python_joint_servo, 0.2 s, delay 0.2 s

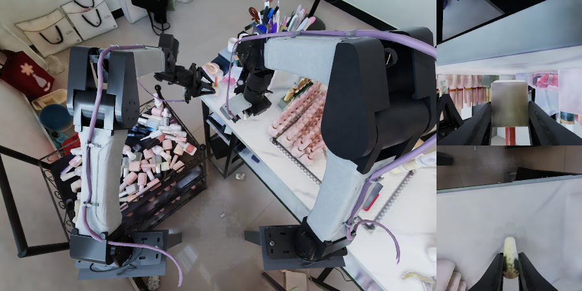R joints 16 120 87 -55 0 -106, 385 -118 162, 4 2 -100, 85 53 4, 13. L joints -10 148 113 -34 58 -115, 504 -3 151, 3 -87 -49, 100 5 -1, 30. Camera 41 5 665, 41 -4 -91, -4 -100 3
right.servo_j([0.281, 2.094, 1.526, -0.958, -0.006, -1.848])
right.gripper.move(0.013)
left.servo_j([-0.177, 2.589, 1.973, -0.596, 1.020, -2.000])
left.gripper.move(0.030)

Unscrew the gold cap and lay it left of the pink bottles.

right.servo_j([0.283, 2.117, 1.503, -0.969, -0.001, -1.833])
right.gripper.move(0.000)
left.servo_j([-0.177, 2.589, 1.973, -0.599, 1.024, -1.996])
left.gripper.move(0.000)
